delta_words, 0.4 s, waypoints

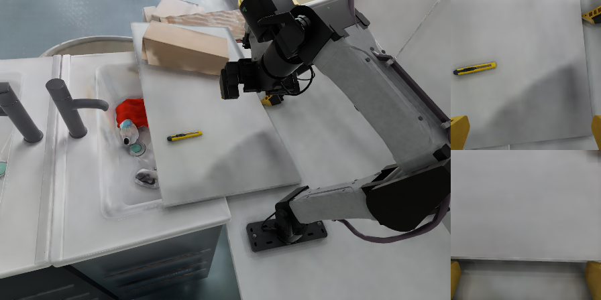R 192 652 739, -79 55 -28, -32 1 95, 94. L 101 389 443, -12 88 46, 97 2 23, 94. Camera 663, 9 81 58, 99 -11 0

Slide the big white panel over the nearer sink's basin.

R left 34 up 1 near 30 tipnear 1 ccw 4 tipleft 2 open 1 L right 0 tipaway 0
